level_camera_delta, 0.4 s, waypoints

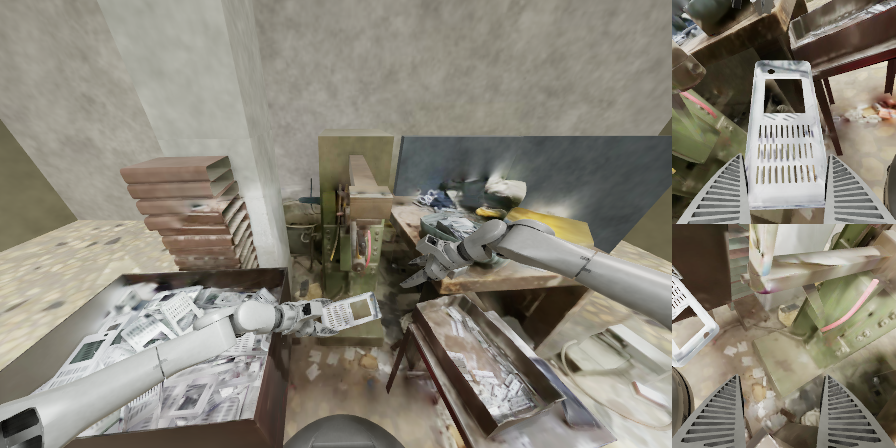R 276 544 547, -38 81 45, 50 -23 83, 94. L -17 649 440, 62 64 45, 21 41 -89, 95. Base. Camera 1405, 0 50 86, 100 0 0

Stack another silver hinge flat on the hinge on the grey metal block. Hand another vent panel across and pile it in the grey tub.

R409519438509446487526 L504498504500501500482
